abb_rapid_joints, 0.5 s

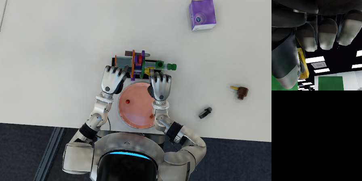R joints -14 -34 66 -9 -33 49 -63, 307 -46 120, 81 38 -44, -49 3 -87, 6, tips -8 -88 120, -11 -107 120, -1 -82 78, 13 -84 74, 29 -88 66. L joints 10 18 -28 -22 72 17 12, 298 45 126, 61 -62 -50, 62 -2 78, 17, tips 22 77 131, 19 105 130, 20 80 83, 32 82 74, 44 86 63. Camera 132 -11 899, 12 2 -99, 13 -99 0
T_ROB_R: MoveAbsJ [-14.3,-33.5,65.9,-9.0,-33.1,48.6,-62.9], vmax, fine, tool0;
T_ROB_R: g_MoveTo 5.9;
T_ROB_R: Set_thumb [-8.2,-88.2,120.1];
T_ROB_R: Set_index [-10.9,-106.7,120.3];
T_ROB_R: Set_middle [-1.3,-82.3,77.9];
T_ROB_R: Set_ring [13.1,-84.4,73.6];
T_ROB_R: Set_little [28.5,-88.4,66.3];
T_ROB_L: MoveAbsJ [9.8,18.0,-27.6,-21.8,71.5,17.4,12.3], vmax, fine, tool0;
T_ROB_L: g_MoveTo 16.7;
T_ROB_L: Set_thumb [22.0,76.5,130.9];
T_ROB_L: Set_index [19.2,105.5,130.3];
T_ROB_L: Set_middle [19.5,80.1,82.6];
T_ROB_L: Set_ring [32.1,82.4,74.2];
T_ROB_L: Set_little [44.3,85.8,63.2];

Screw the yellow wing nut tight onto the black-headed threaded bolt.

T_ROB_R: MoveAbsJ [-19.7,-41.0,68.1,-27.1,-30.2,61.5,-38.4], vmax, fine, tool0;
T_ROB_R: g_MoveTo 0.0;
T_ROB_R: Set_ring [13.1,-84.4,73.4];
T_ROB_L: MoveAbsJ [9.7,18.7,-27.4,-18.2,71.3,15.1,20.3], vmax, fine, tool0;
T_ROB_L: g_MoveTo 0.0;
T_ROB_L: Set_thumb [21.9,76.1,131.1];
T_ROB_L: Set_index [19.2,105.4,130.3];
T_ROB_L: Set_middle [19.5,80.1,82.5];
